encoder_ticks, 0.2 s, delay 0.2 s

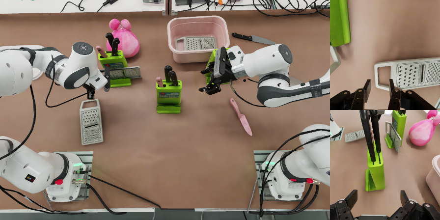R joints -62 43 90 -150 -56 171 -6, 363 -131 227, 10 66 -74, 98 -17 -3, 84. L joints -30 -1 7 -150 15 137 47, 358 413 101, -11 24 -97, -99 -13 8, 36. Camera -45 29 1035, 32 1 -95, -1 -100 -1
1344,2533,3077,340,1411,3995,1976,84,1702,2036,2128,344,2224,3603,2581,36

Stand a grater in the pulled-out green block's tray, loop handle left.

1304,2758,3009,312,1364,4003,1775,84,1683,2143,2109,403,2413,3498,2368,37
